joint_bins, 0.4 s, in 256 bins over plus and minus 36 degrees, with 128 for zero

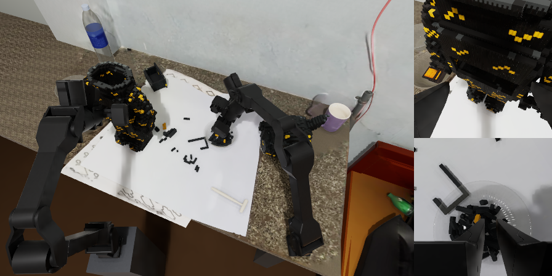R joints 23 128 110 -53 -15 -37, 452 -68 98, 19 37 -91, 89 -46 0, 12. L joints 1 70 73 -43 0 1, 355 316 290, 77 1 -64, 1 -100 -1, 86. Camera -133 -1 861, 56 -1 -83, -1 -100 1

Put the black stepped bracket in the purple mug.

128 128 144 112 128 128 36 128 128 128 128 128 128 255
